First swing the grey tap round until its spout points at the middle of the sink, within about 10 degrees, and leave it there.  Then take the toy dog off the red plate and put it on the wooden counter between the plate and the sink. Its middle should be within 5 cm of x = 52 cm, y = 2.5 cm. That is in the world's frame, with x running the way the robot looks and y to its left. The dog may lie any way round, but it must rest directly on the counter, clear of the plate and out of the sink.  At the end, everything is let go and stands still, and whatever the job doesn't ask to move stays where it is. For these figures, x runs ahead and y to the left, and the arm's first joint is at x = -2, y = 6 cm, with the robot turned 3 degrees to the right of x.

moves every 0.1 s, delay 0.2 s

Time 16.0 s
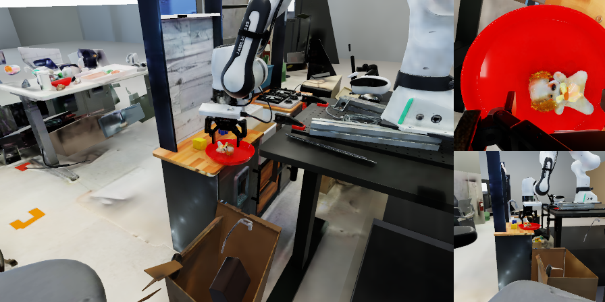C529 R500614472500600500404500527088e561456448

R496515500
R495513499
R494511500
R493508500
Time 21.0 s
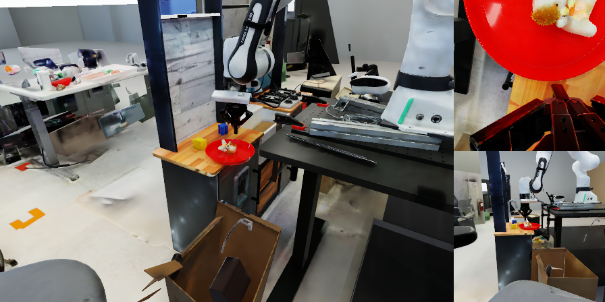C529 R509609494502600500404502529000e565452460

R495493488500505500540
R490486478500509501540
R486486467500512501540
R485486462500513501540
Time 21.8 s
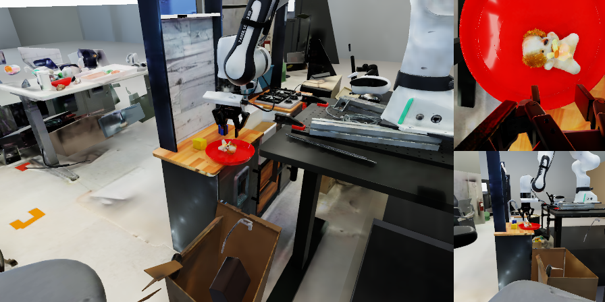C529 R504608483501600500408501539047e564451453

R498492488500508500526
R498492489500507500517
R497493489500506501507
R497493489500506501500
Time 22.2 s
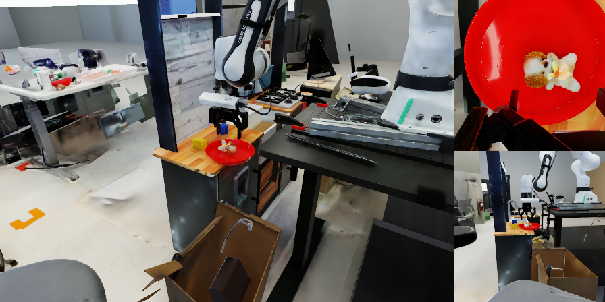C529 R502608478501600501411501545088e563451449

R497493490500506501500
R497493491500505501500
R498493494500504501500
R499494496499504501500
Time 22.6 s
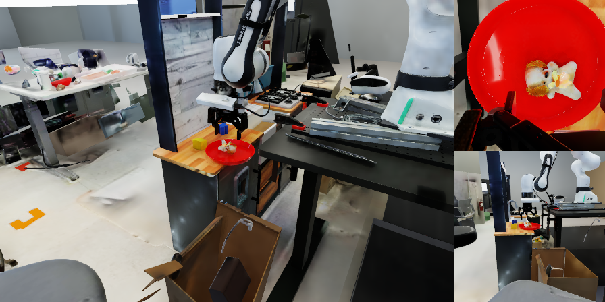C529 R501608475501600501412500547088e563451447

R500494498499503501500
R501494499499503501500
R501494499499503501500
R501494498
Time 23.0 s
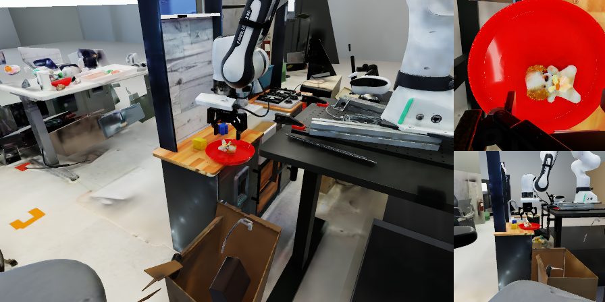C529 R501607475501600501413500548088e563451447

R501494498
R501494498
R501494498
R501494498
R501494498
R501494498
R502495499
R503497499
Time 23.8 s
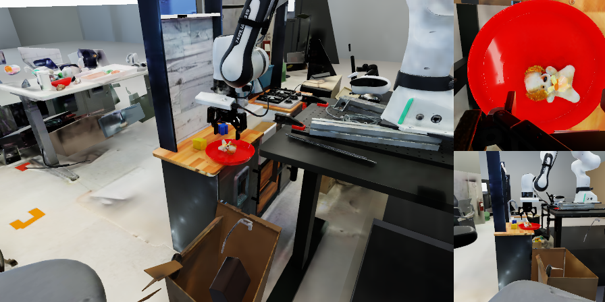C529 R500607474500600500414500551088e563451447

R504499500
R505499500
R505500500
R504499500
R504499500
R504499500
R504499500
R504499500
R504499500
R503499500
R502499500
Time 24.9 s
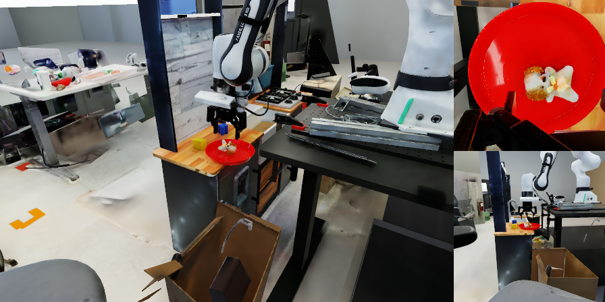C529 R500606474500600500414500551088e564450446

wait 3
R498510500
R496518501500501500500
R496519501
R495525501
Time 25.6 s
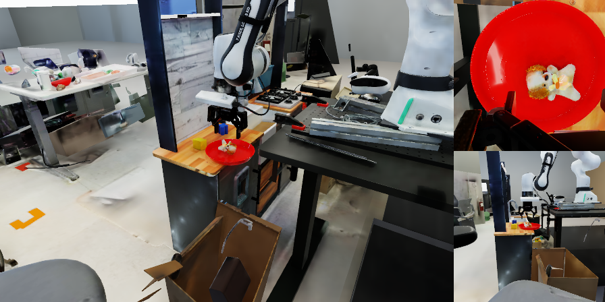C529 R501606474500600500414500551088e564450446

R493528501
R491529501
R490527502
R489524502
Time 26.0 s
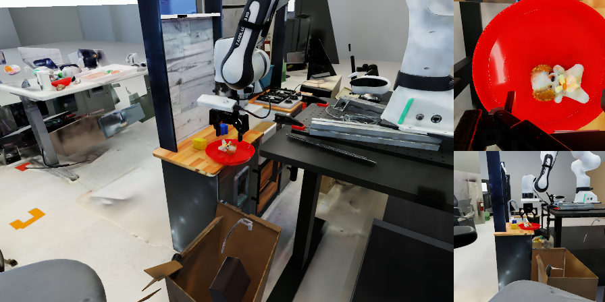C529 R503610474502600500414502551088e562452446

R490522502
R490521501
R491521501501501503500
R491521501501501503500
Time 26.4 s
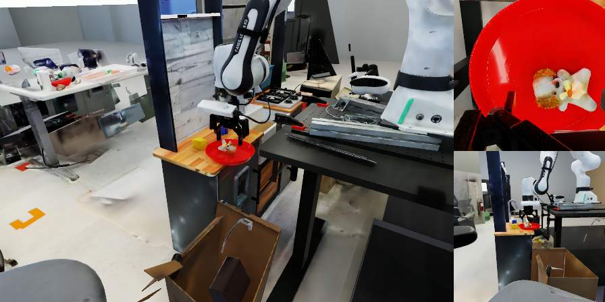C529 R503613474503600500414502551088e561455446

R491519501
R491517501
R490514501
R490512502
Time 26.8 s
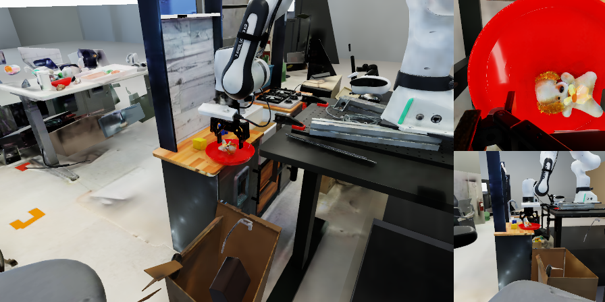C529 R504616474503600500414502551088e560457446

R489511502
R490511502
R490511502
R490512502
R490512502
R490512502
R490512502
R491512502
R492511501
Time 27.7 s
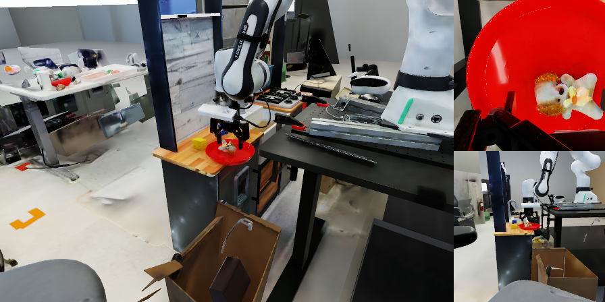C529 R503616474502600501414501551088e560458446

R495508501
R496505501
R496503501
R496502501
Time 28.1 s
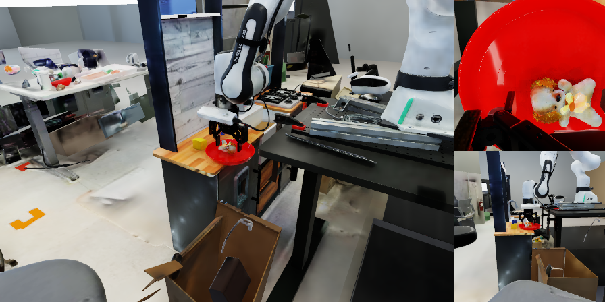C529 R502619474501600501414500551088e559460446

R496502501
R497502501
R497502501
R498503500
R498503500
R498503500
R498502501
R497502501
R498502501
R498502500
R498502500
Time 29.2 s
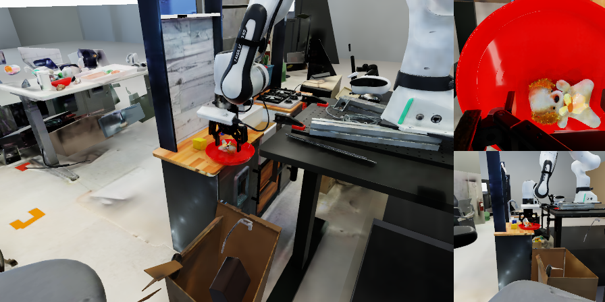C529 R502619474501600501414500551088e559460447

R498502500
R498502500500500500460
R498502501500500500460
R499501501500500500460
R499501501500500500460
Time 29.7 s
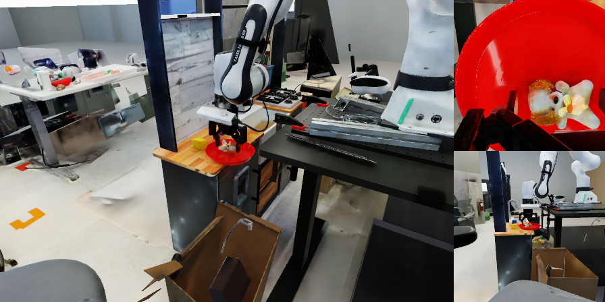C529 R501619474500600501414500551074e559460447

R500500500500500500460
R500500500500500500460
R500500500500500500460
R500500500500500500460
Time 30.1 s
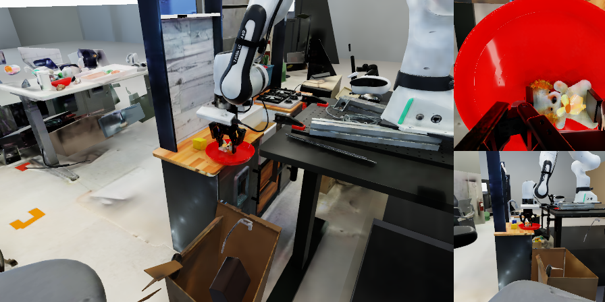C529 R501619474500600501414500552054e559460447

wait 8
R501488500
R501475501
R507463512
R515453523
R526460533
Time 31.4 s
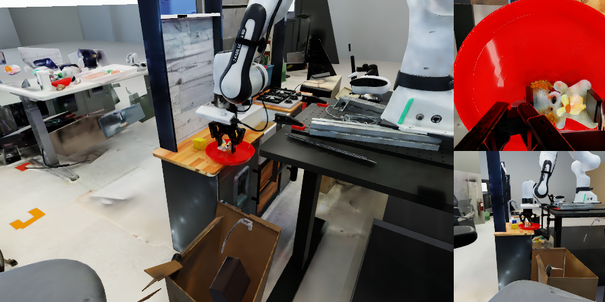C529 R500618474499600501414499552054e559459448

R534470539498499497490
R535481535498499497490
R535488535498498497490
R534491533498498497490
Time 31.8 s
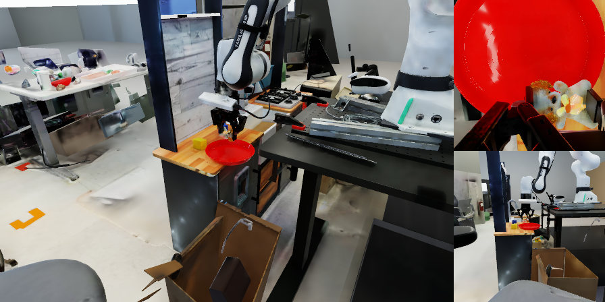C529 R503609485498600502415497553054e563453451

R529492527498498498490
R528491529498498498490
R527491530498497499490
R525490528498497499490
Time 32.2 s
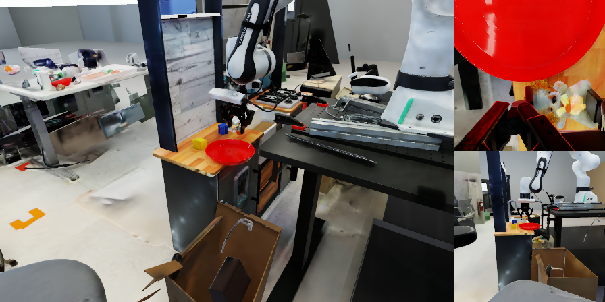C529 R510609497499600502416498554054e565452459

R526491530498497499490
R527491531
R525491528
R520501521
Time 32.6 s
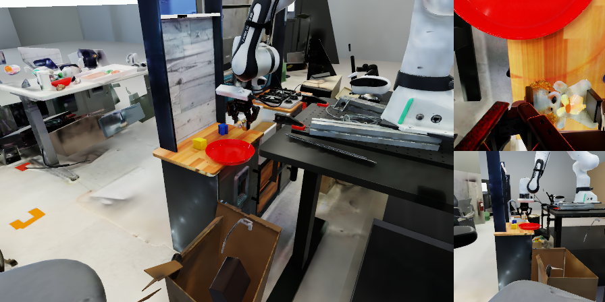C529 R517609510499600502416499554054e567452466

R514508513
R510514507
R506517505
R504517504
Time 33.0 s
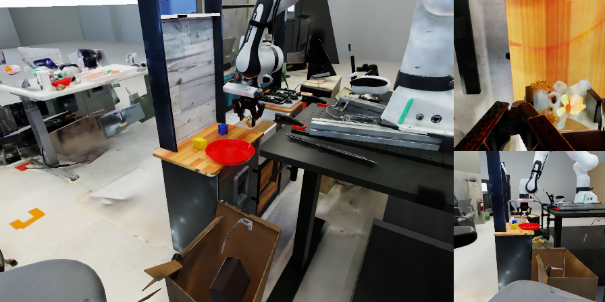C529 R522610516499600501416499554054e569452471

R501516504
R500513503
R499512502
R499511502
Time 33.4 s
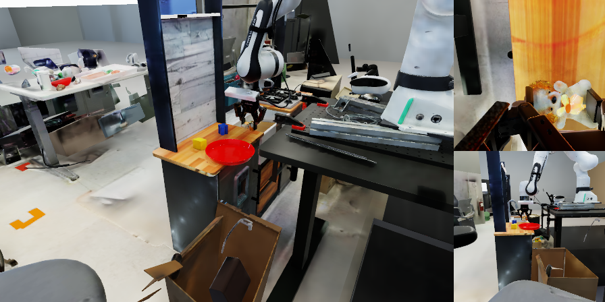C529 R524615517500600500416500553054e569455473

R500511502
R500511502
R500508502
R500505502
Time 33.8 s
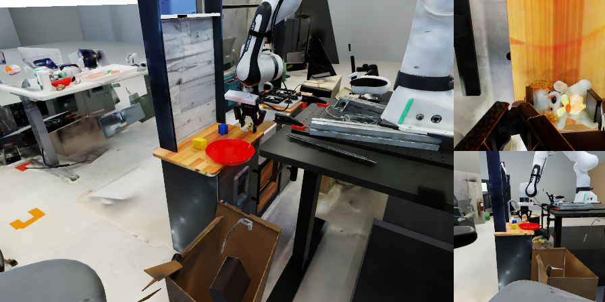C529 R523618517500600500415500553054e568458474

R500503502
R500501502
hold
hold
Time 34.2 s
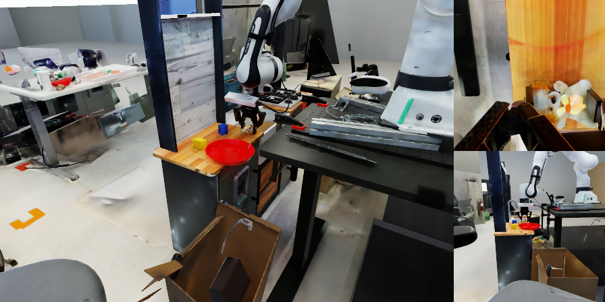C529 R523619517500600500415500553054e567459475

hold
hold
hold
hold
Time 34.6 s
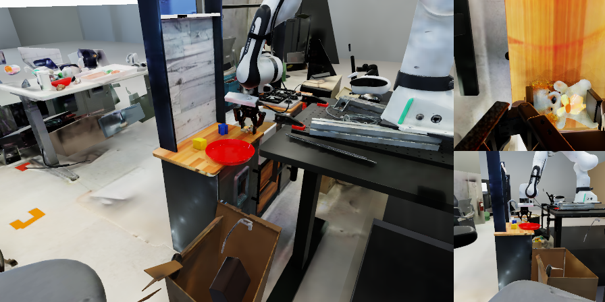C529 R523619517500600500415500552054e567460475

hold
hold
R500500500500501500535
R500500500500501500535
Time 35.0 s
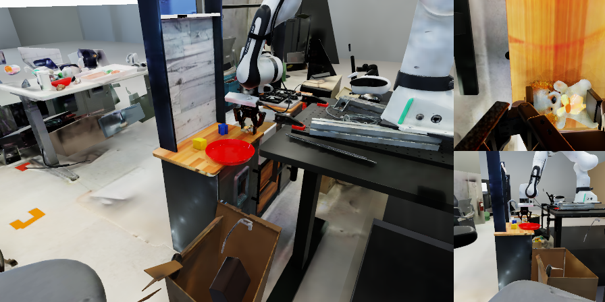C529 R523619518500600500414500552054e567460475

R500500500500501500535
R500500500500501500526
R500500500500501500516
R500500500500501500506
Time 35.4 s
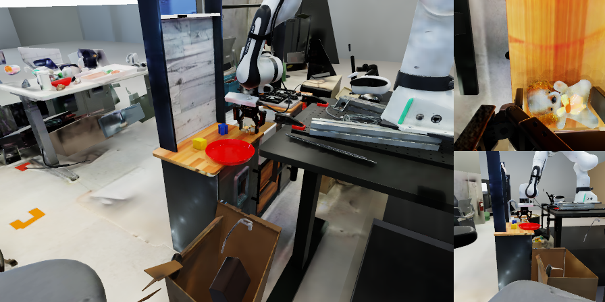C529 R523619518500600500414500552077e567460475

hold
hold
hold
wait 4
R501490499
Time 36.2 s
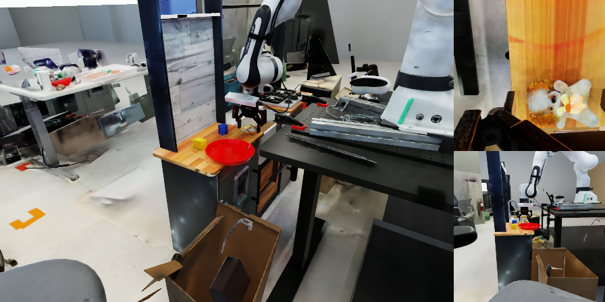C529 R523619518500600500415500552088e567460475

R502481498
R505465497
R507451495
R512445492
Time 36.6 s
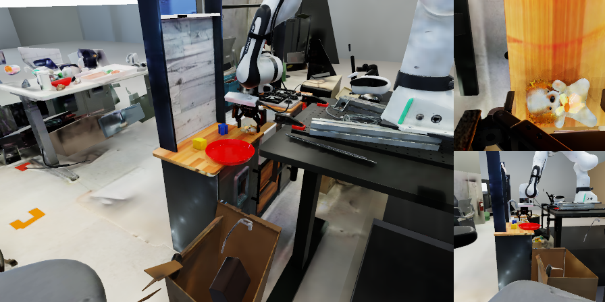C529 R523618518499600500415499553088e568457474

R517443488
R517457487499499497500
R517471487499499497500
R515483488499499497500
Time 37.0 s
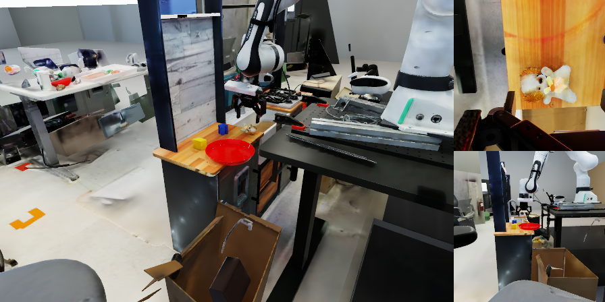C529 R522607519497600501415497553088e571451473

R514490490499499497500
R512492492499499497500
R510492493500499497500
R509491494500499497500
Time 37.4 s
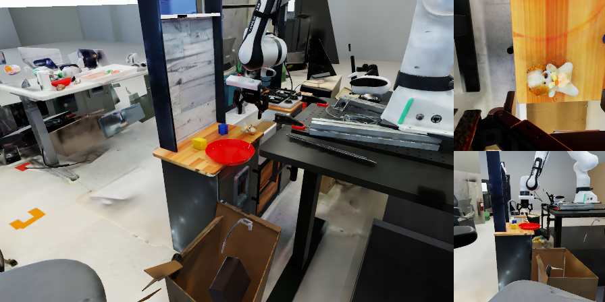C529 R524604517498600501415498553088e573447471

R508491494500499497500
R508491494
R509491494
R509491495
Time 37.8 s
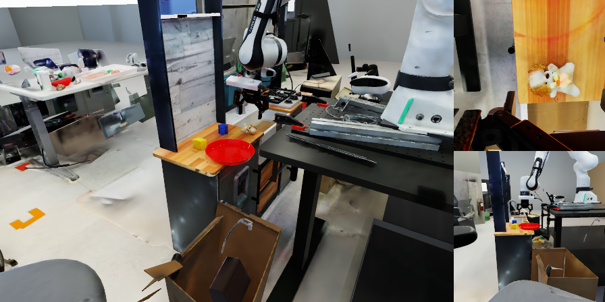C529 R524604517498600501415498553088e573447471

R509491495
R509491495
R509491494
R508491494
R507491494
R506492495
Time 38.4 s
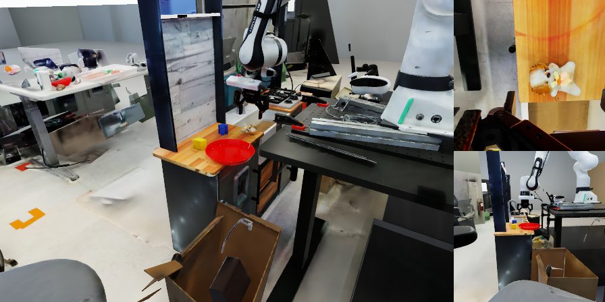C529 R524603517499600501415498553088e573446470

R506492495
R507493496
R506493496
R506493496
R506493496
R506493495
R506493495
R505493496
